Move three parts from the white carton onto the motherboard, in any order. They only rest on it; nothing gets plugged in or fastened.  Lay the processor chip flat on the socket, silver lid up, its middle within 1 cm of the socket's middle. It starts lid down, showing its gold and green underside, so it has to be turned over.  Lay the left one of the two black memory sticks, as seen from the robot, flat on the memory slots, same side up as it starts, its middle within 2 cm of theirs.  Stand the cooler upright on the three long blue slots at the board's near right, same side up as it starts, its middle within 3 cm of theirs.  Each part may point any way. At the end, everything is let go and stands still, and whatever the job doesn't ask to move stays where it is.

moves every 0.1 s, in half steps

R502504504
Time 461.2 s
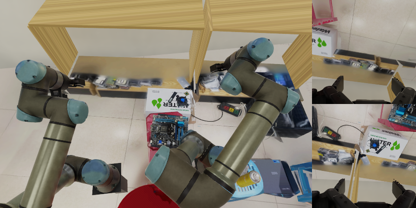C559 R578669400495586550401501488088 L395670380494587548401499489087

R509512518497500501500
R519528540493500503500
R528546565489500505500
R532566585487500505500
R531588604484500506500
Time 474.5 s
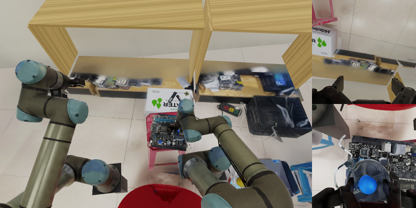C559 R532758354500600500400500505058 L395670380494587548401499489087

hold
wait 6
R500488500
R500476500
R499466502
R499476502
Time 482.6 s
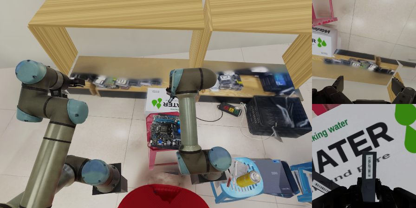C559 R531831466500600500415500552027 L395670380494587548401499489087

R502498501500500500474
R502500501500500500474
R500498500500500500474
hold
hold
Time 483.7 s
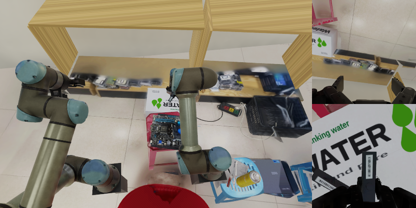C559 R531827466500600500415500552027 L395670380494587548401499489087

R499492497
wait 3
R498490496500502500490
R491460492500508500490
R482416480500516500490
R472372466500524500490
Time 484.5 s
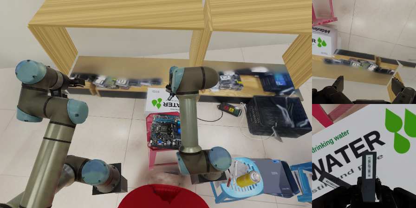C559 R529817464500600500418500558027 L395670380494587548401499489087

R464340449500532500490
R461320430500538500490
R460310410500540500490
R463312390500542500490
R466320375500542500490
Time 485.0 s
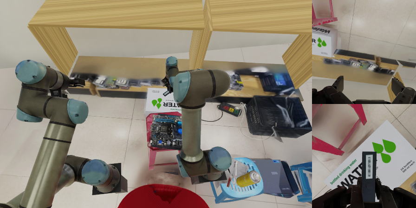C559 R521776445500600500439500579027 L395670380494587548401499489087

R473338365500542500490
R479358364500540500490
R486384372500536500490
R490408387500530500490
R495436412500522500490
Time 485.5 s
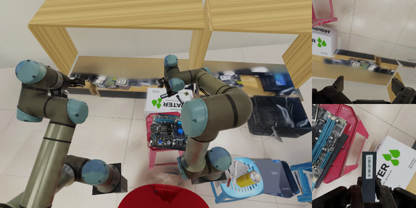C559 R517748417500600500464500593027 L395670380494587548401499489087

R497462444500514500490
R498484474500506500490
R500496493
hold
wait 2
R496506492500504500490
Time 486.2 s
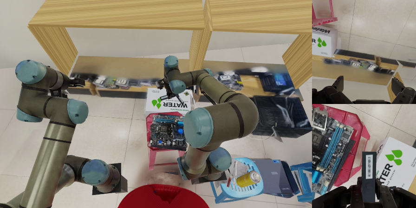C559 R517745412500600500468500595027 L395670380494587548401499489087

R487520469500512500490
R477540438500526500490
R470558409500536500490
R470566392502542501490
R472568384502542501490
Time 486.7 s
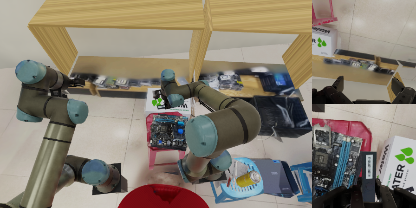C559 R512756395500600500491500600027 L395670380494587548401499489087

R479560389500540500490
R485550408500534500490
R491530438500522500490
R498514472500510500490
R497502493
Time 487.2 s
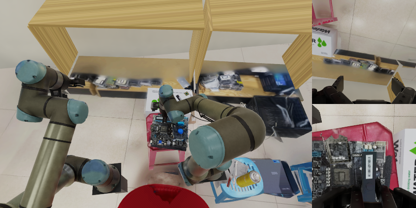C559 R509764379500600500510500599027 L395670380494587548401499489087

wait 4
R500504500
R500508500
R500512500
R501512498
R501512498
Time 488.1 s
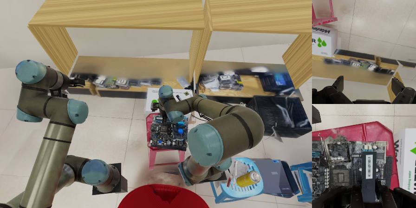C559 R509765379500600500510500599027 L395670380494587548401499489087

R501510498
R501510498
R501508498
R501508498
R501506498
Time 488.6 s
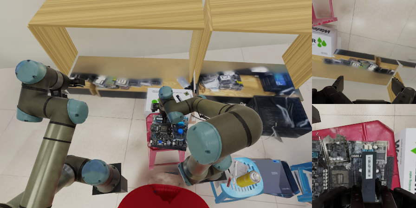C559 R509767379500600500510500599027 L395670380494587548401499489087

R501506498
R500506500
R501508498
R501508498
R501508498
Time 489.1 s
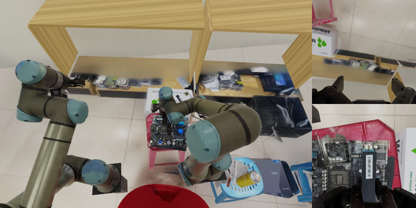C559 R509768379500600500510500599027 L395670380494587548401499489087

R500508500
R501508498
R501506498
R501504498
hold
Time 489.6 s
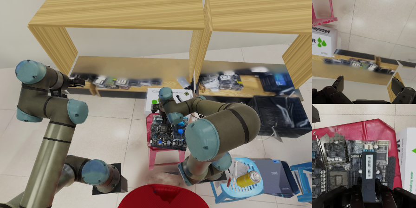C559 R509769379500600500510500599027 L395670380494587548401499489087

hold
hold
R501500498500500500528
R501500498500500500528
R500500500500500500528
R502500501500500500520
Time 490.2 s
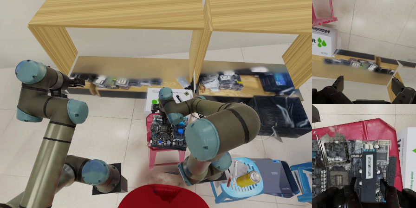C559 R509770379501600500510500599051 L395670380494587548401499489087

R502498501500500500507
R500500500
R498500499
R499500502
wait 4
R500488500
R500476500
R500464500
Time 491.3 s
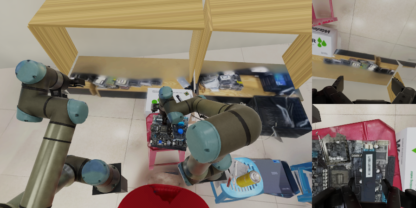C559 R509767379501600499510501599054 L395670380494587548401499489087

R499476502
R499488502
hold
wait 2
R508488510502498501500
R531460536502490501500
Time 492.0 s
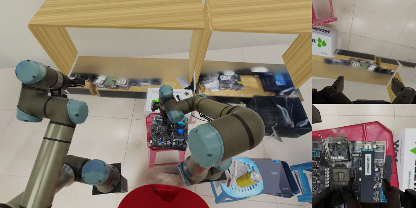C559 R510764380500600500509500600054 L395670380494587548401499489087

R560424561500480500500
R583400574500472500500
R584400562500474500500
R564426541500482500500
R532464517500492500500
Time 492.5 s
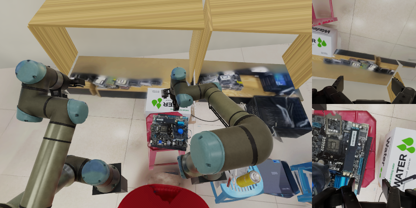C559 R525746393500600500493500600054 L395670380494587548401499489087

R509490504
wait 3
R501502506
R504508529500496500500
R509518564500492500500
R516528601500488500500
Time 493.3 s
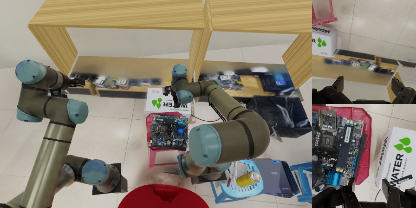C559 R527747400500600500489500599054 L395670380494587548401499489087

R523544627500486500500
R531562650500484500500
R542584666500480500500
R553604674500478500500
R564626672500478500500
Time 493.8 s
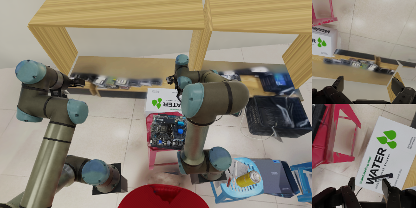C559 R535764435500600500475500597054 L395670380494587548401499489087

R572646665500478500500
R581662652500478500500
R583672634500478500500
R585676613498480499500
R579672590498482499500
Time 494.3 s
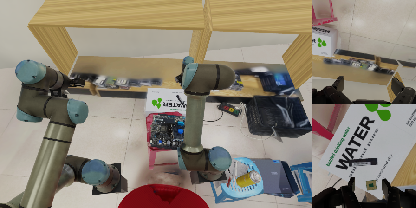C559 R553800467500600500459500591054 L395670380494587548401499489087

R574658570498484499500
R561634549500486500500
R546604532500490500500
R528566516500494500500
R513532506
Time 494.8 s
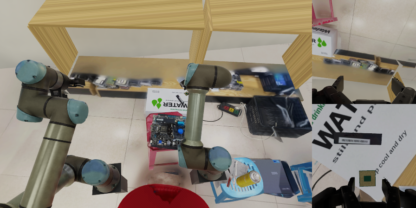C559 R564825476500600500451500587054 L395670380494587548401499489087

R503510502
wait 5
R500504500
R501508498500498500500
R499510497
R499510497
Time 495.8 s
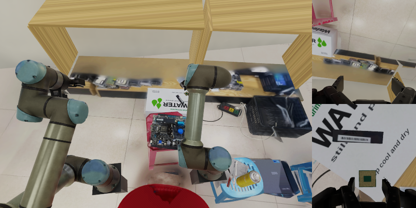C559 R564827476500600500450500587054 L395670380494587548401499489087

R498510496500498500500
R498510496
R497508498
R498508496
R497506498
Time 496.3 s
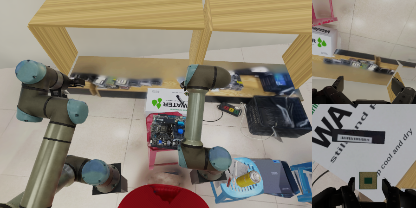C559 R564828476500600500450500586054 L395670380494587548401499489087

R498506499500498500500
R497506498
R498506499
R497506501
R497506498
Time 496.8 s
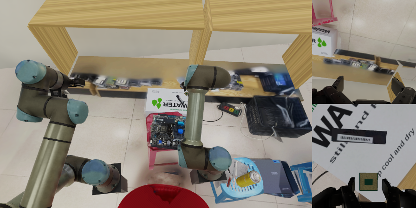C559 R564830476500600500449500586054 L395670380494587548401499489087

R496506499500498500500
R497506498
R497506498
R498504499
hold
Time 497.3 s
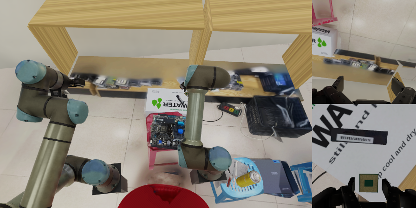C559 R564831475500600500448500586054 L395670380494587548401499489087

hold
hold
hold
R498500499500498500460
R498500499500498500460
R498500499500500500460
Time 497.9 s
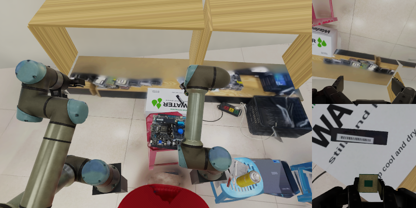C559 R564831475500600500448500585037 L395670380494587548401499489087

R498500499500500500463
R500500500499500502464
R500500500499500502464
R500500500499500502464
hold
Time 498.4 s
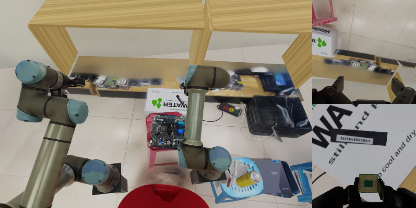C559 R564831475500600500448500585036 L395670380494587548401499489087

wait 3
R500488500
R500476500
R500466500
R500462500
R500470500
R499480502
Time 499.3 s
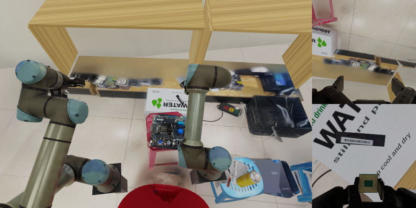C559 R564825475499600499448500585036 L395670380494587548401499489087

R501492503
R501494503
R501494503
R501494503
R501494503
R501496503
hold
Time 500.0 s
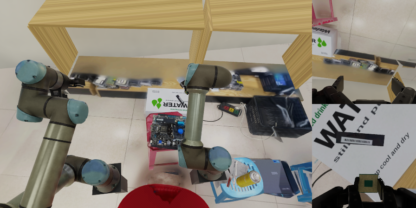C559 R564825475500600500448500585036 L395670380494587548401499489087

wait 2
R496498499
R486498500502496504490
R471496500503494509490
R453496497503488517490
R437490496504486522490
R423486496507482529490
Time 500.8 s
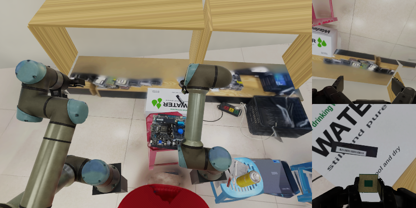C559 R555823475488599502442492581036 L395670380494587548401499489087

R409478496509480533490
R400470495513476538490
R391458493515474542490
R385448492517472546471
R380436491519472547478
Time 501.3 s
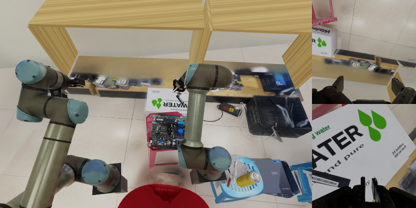C559 R532814474457590507435463567010 L395670380494587548401499489087

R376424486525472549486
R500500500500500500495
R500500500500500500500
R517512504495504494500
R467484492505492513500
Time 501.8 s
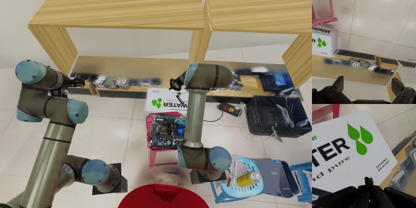C559 R524809474446584509436452560000 L395670380494587548401499489087

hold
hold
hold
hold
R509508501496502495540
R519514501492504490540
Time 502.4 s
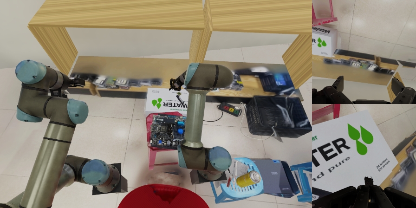C559 R524809474448585508435454561008 L395670380494587548401499489087

R521516502492506490540
R522518500491504489540
R523522501491506489527
R528524502487506487514
R526524501487506487500
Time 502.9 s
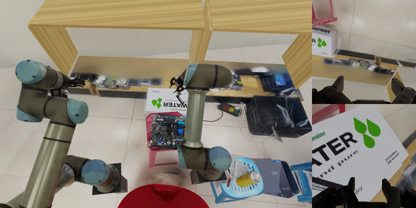C559 R530813475456590504434465567054 L395670380494587548401499489087

R526522501487506487500
R527524499490506486500
R527524499490506486500
R526524501489504488500
R517516500491504492500
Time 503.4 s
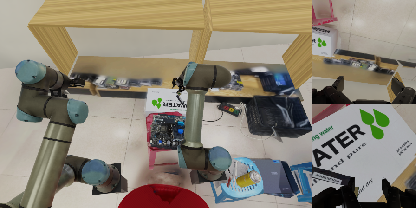C559 R536816475466594499434477572054 L395670380494587548401499489087

R516516498493504493500
R516516498493504493500
R519518501492504490500
R517518500491504492500
R516516498493504493500
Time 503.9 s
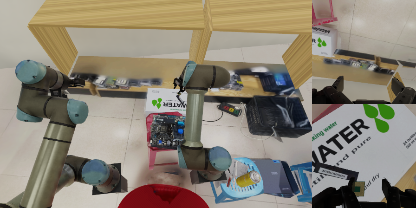C559 R540819476472596495435485575054 L395670380494587548401499489087

R513516499493502493500
R511514498495502494500
R510512500495502494500
R509512497496502495500
R510512500496502495500
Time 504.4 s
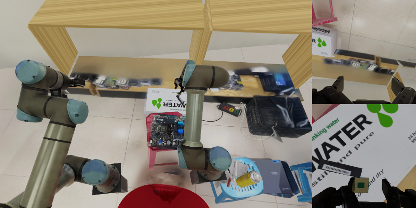C559 R543821476477597492436491576054 L395670380494587548401499489087

R508512498495502497500
R508510498495502497500
R507510497
R507510497498502496500
R506510499
